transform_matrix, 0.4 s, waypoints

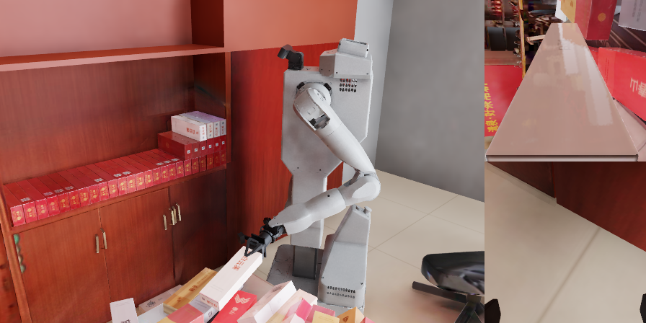R 291 -317 -237, 74 1 -67, 1 -100 0, 89. L 177 578 191, 34 92 -22, -3 -22 -98, 43. Base. Camera -184 1995 1138, 24 -91 -34, -97 -26 0
right matrix: 0.669 0.009 0.743 0.291 0.005 -1.000 0.008 -0.317 0.743 -0.002 -0.669 -0.237; gripper: 0.089
left matrix: 0.941 -0.026 0.338 0.177 -0.335 -0.220 0.916 0.578 0.050 -0.975 -0.215 0.191; gripper: 0.043
base: 0.000 0.000 0.000

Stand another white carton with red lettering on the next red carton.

right matrix: 0.669 0.009 0.743 0.291 0.005 -1.000 0.008 -0.317 0.743 -0.001 -0.669 -0.237
left matrix: 0.818 0.012 0.575 0.278 -0.495 -0.495 0.714 0.500 0.293 -0.869 -0.399 0.286; gripper: 0.036
